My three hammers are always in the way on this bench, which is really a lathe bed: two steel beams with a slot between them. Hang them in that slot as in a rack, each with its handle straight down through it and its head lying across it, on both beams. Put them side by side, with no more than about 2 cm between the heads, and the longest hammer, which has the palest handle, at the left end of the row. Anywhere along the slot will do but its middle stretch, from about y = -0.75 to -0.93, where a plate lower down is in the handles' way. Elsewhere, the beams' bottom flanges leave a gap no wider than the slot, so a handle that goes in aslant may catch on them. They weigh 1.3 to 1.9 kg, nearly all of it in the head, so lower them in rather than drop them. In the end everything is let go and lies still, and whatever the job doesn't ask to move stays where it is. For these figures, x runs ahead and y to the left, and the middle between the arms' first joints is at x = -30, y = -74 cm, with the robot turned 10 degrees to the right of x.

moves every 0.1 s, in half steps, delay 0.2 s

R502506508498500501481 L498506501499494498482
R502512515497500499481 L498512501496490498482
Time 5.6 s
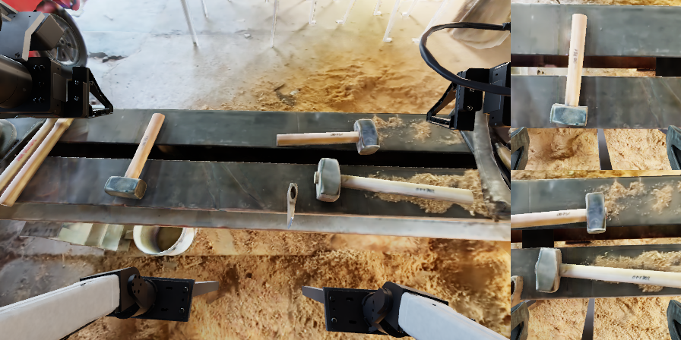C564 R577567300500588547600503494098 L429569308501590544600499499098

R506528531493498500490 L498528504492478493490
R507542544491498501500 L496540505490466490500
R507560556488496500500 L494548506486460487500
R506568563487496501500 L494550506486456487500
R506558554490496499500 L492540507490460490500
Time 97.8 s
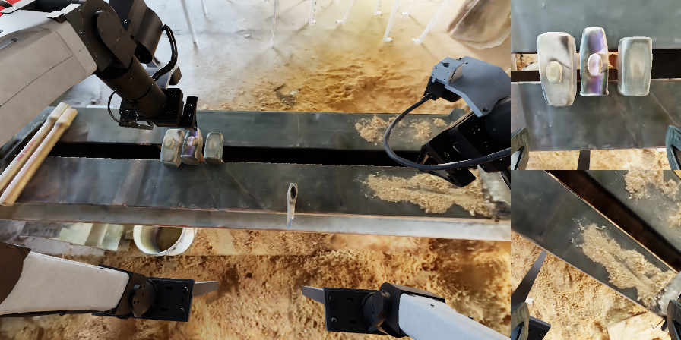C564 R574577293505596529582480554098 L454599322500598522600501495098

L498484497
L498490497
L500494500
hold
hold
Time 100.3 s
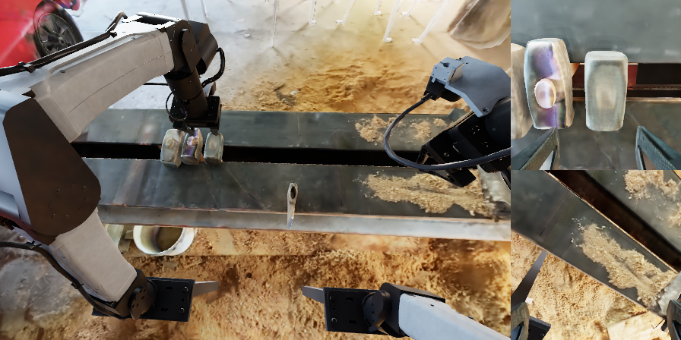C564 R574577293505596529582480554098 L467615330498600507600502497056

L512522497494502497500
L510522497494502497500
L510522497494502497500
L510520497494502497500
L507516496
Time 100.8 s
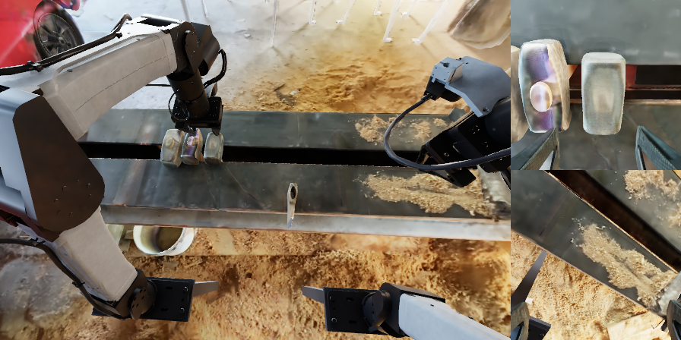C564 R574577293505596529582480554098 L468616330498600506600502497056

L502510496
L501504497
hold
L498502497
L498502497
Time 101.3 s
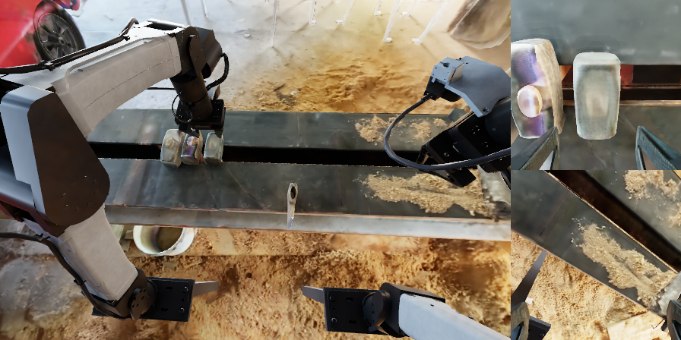C564 R574577293505596529582480554098 L469619330500600504600500497056

L498502497
L498502497
L498502497
L498502497
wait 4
L500520500
L502540499
L503564501
L506576506503502501500
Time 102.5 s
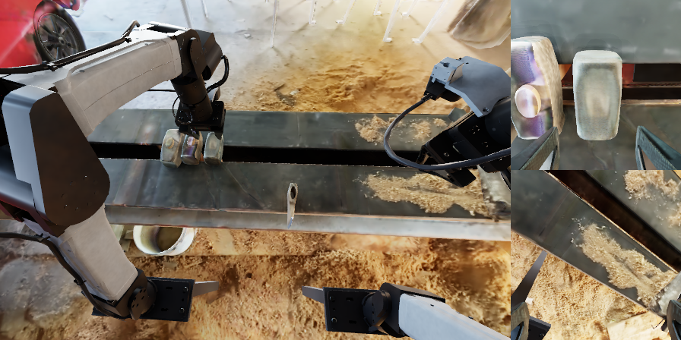C564 R574577293505596529582480554098 L469621329499600503600501496056

L508566514
L507556517
L508530518506500499460
L505514516506500499460
L504506511504500500460
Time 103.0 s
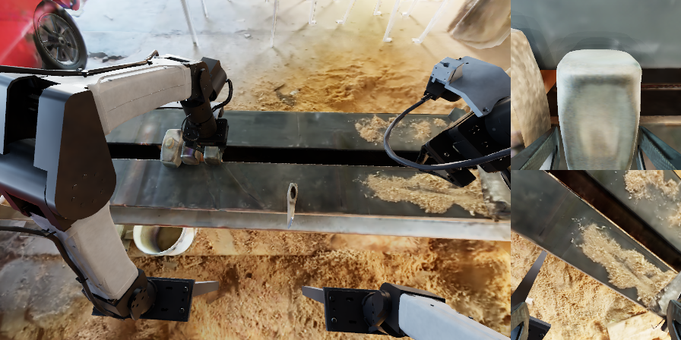C564 R574577293505596529582480554098 L469633327499600501600501496052

L504506511503500498460
L508488521511500496460
L512468532518500494490
L511450542524500493490
L510432550529500490490
L503432549529498490490
L496434549529498490490
L497434548530498492490
L499434547530498492490
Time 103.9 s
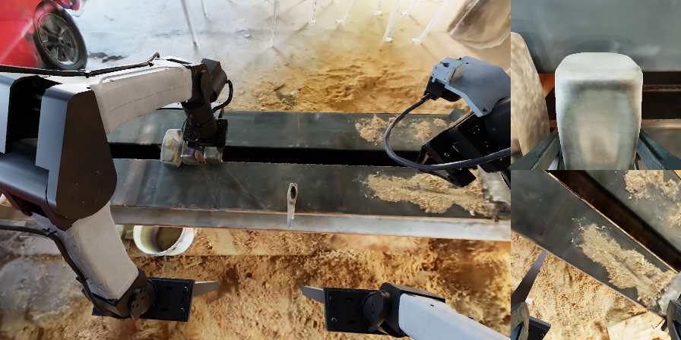C564 R574577293505596529582480554098 L469633328499600501600501495048

L499436547528498493490
L499438547528498493490
L496456537522498494490
L494474526517498497490
L491492517511498498490
L488508507503498501490
L488506507503498501514
L488506507
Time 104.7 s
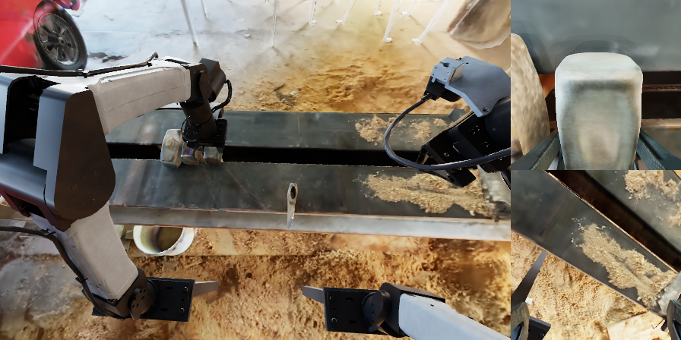C564 R574577293505596529582480554098 L469633328500600502600500495048

L488498507
L489486509503496501492
L488458507503496501491
L489430509503496501494
L482394506507498500540
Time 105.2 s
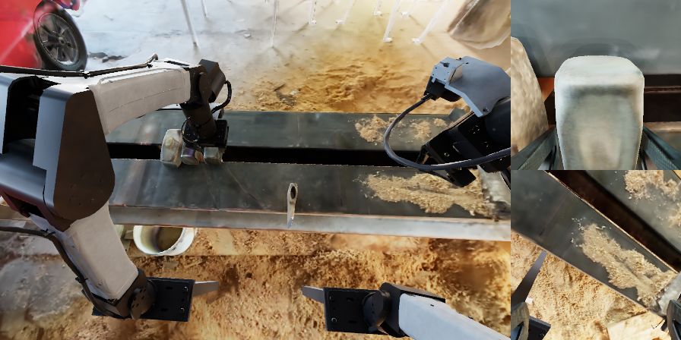C564 R574577293505596529582480554098 L468634328500600502600500495055

L476368502512498500540
L456354484519498501529
L441350474525498499508
L431364464528498500500
L428382459527498503500
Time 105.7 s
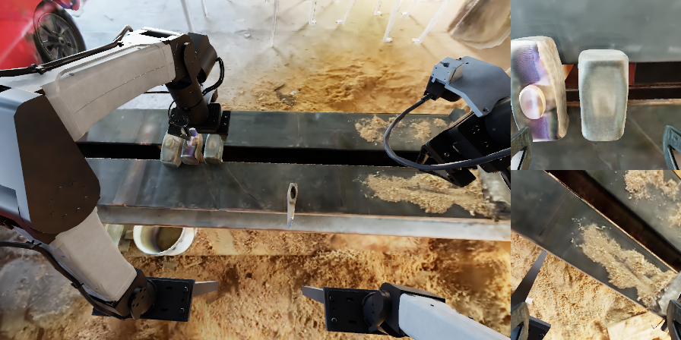C564 R574577293505596529582480554098 L466617328502600507600499495096

L442420460519498505500
L456446468515500505500
L471470482507500505500
L480484493505498504500
L484486500505498504500
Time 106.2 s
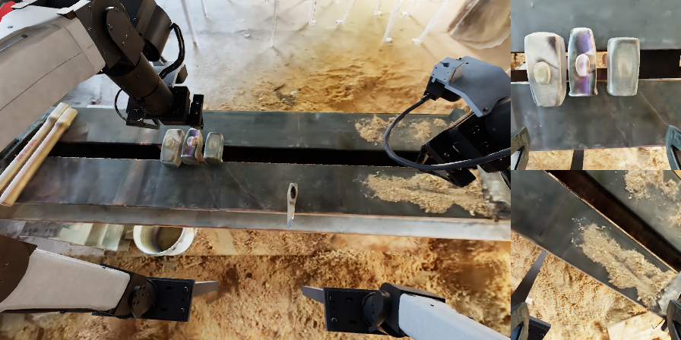C564 R574577293505596529582480554098 L457599322502598521600499495098

L487486501506498503500
L487486501506498503500
L487486501506496503500
L489486502505496501500
L492488502
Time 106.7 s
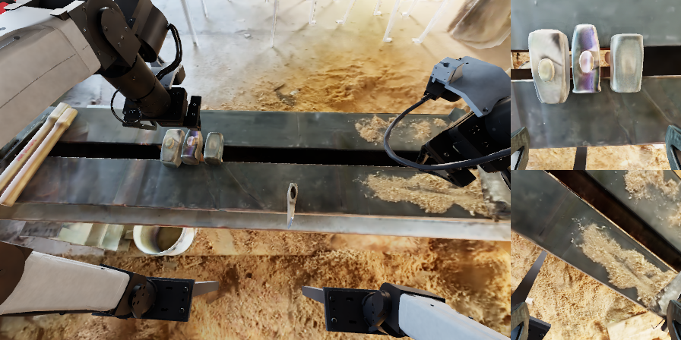C564 R574577293505596529582480554098 L456598321502598521600500495098

L497494502
hold
hold
hold
L515516510496500500460
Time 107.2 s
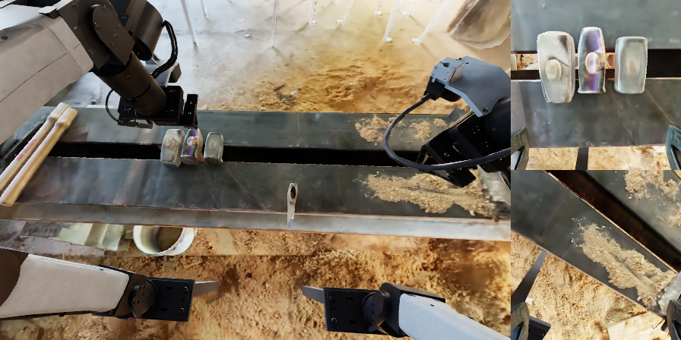C564 R574577293505596529582480554098 L455597321500597523600501496098

L530534520490502499460
L544552528484502500475
L553568532479502500500
L556570530479500500500
L554566526481500499500
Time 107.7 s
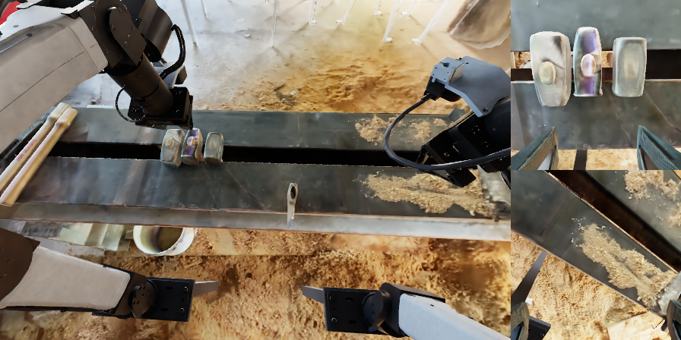C564 R574577293505596529582480554098 L456600323500598520600501496057

L554568526483498498500
L557576523483498498500
L550570515485498497500
L538560510489500497500
L526548508494500497500
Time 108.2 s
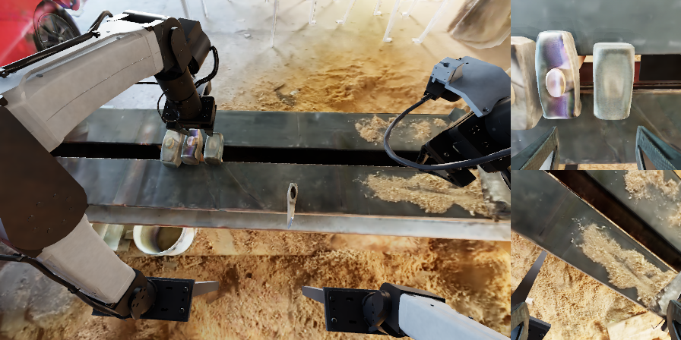C564 R574577293505596529582480554098 L465614328498600508600503495056

L518552508
L515566503494500497500
L513584499492500498500
L513592499492500498500
L514582501494500497500
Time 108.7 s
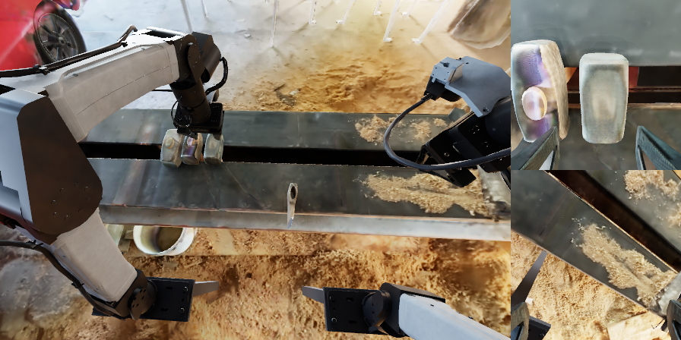C564 R574577293505596529582480554098 L467621329498600507600503495056

L514568501495500496500
L514548501495500496460
L513536499495500496460
L507534496493500500460
L508534493493500500460
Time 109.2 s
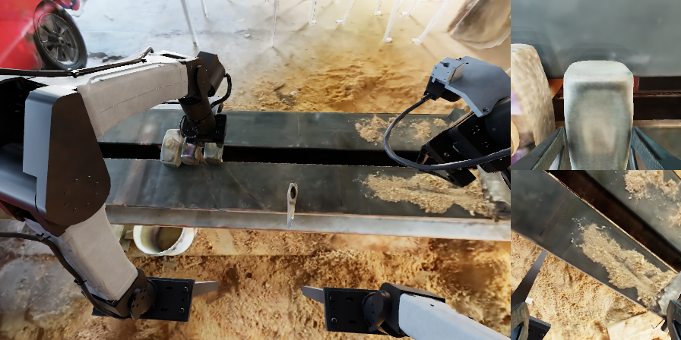C564 R574577293505596529582480554098 L469630330499600506600501495047

L514510508501500497460
L517486522510500494490
L516462532518500492490
L512438541525500490490
L507440540525500490490
L497440539525498490490
L492442539525498490490
L489442537523498491490
L492444535524500493490
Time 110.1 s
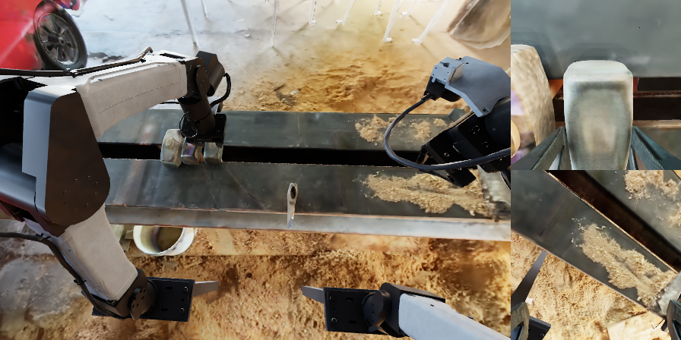C564 R574577293505596529582480554098 L469630330500600507600500495047

L499444531522502494490
L505454525520504495490
L505464520516504495490
L506478515512502497490
L508490509506502499490
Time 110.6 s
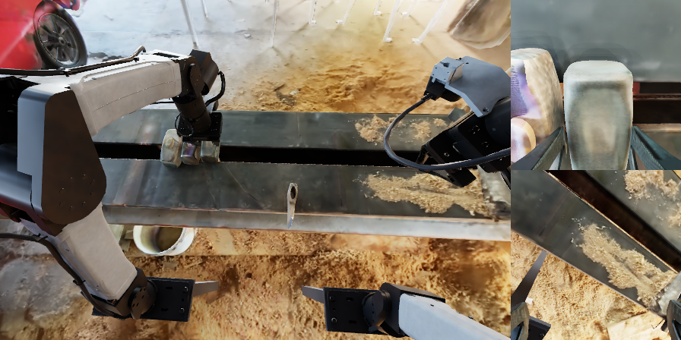C564 R574577293505596529582480554098 L466630331501600507600500497047

L507500505503502498490
L507500505
L507508500500502500490
L507514496
L508518493497502502490
L507522492494502501490
L505528488492502502490
L505532485490502503490
L504536484490502503490
L504536484490502503490
L505534485490502503490
L504536484490502503490
L504534484490502503490
L504534484490502503490
L504534484490502503490
L504534484490502503490
L504534484490502503490
L504534484490502503490
L505534485490502503490
L504534484490502503490
L504534484490502503490
L504534484490502503490
L504516491494500501490
L502498499500500500490
L502496499500500500514
L502494499500500500507
L502484499500500500505
L502474499
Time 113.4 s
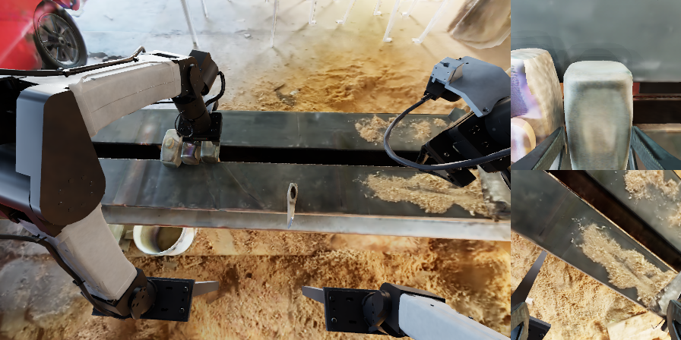C564 R574577293505596529582480554098 L466630331501600508600499497051

L499442498
L498408501
L483376491509500499540
L466358473513502499540
L442360448519502501528
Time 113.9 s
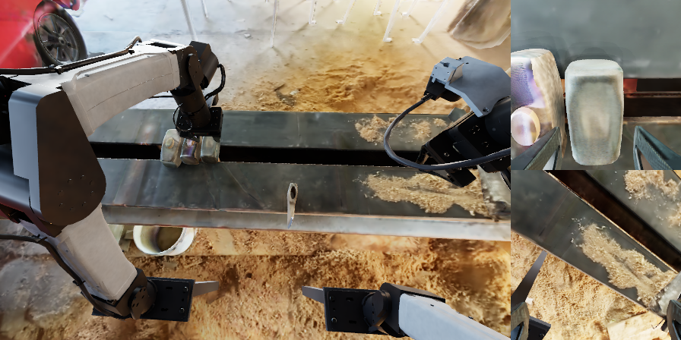C564 R574577293505596529582480554098 L467624332501600508600499497061

L428368440524502502507
L438404444520502502500
L453442451512504505500
L475480473502504503500
L488500486498504504500
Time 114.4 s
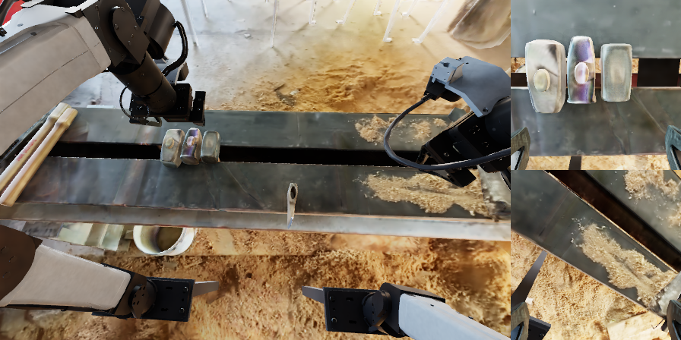C564 R574577293505596529582480554098 L457598324502597524600499498097

L493504492
L495500496
L495500496
L495500496
L496500498
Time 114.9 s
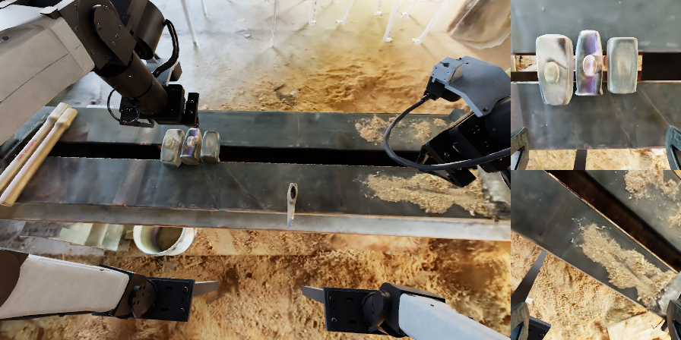C564 R574577293505596529582480554098 L455597322501597524600500497097

hold
hold
hold
hold
hold
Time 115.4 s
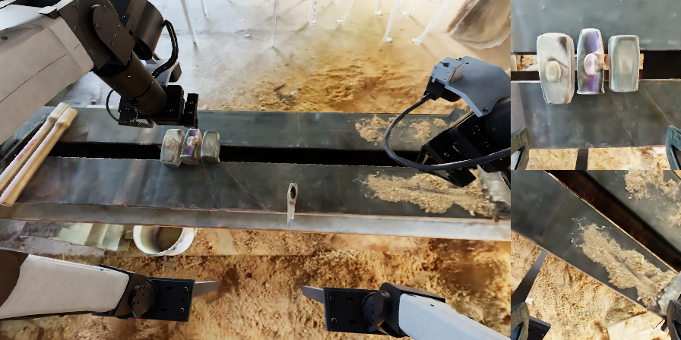C564 R574577293505596529582480554098 L455597321500597524600501496097

hold
hold
hold
hold
hold
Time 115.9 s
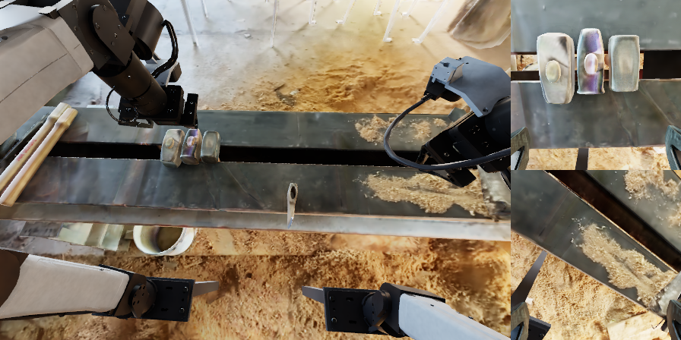C564 R574577293505596529582480554098 L455597321500597524600501496097

hold
hold
hold
hold
hold
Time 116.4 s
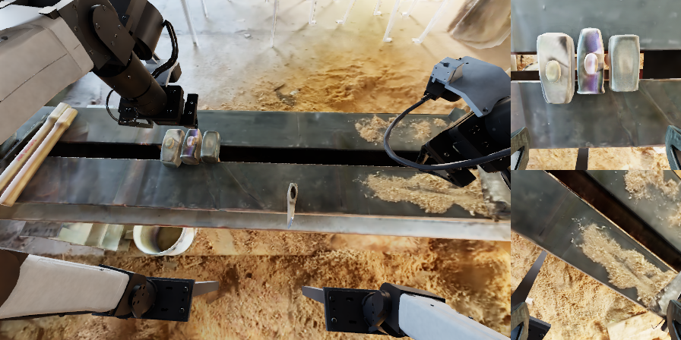C564 R574577293505596529582480554098 L455597321500597524600501496097

done
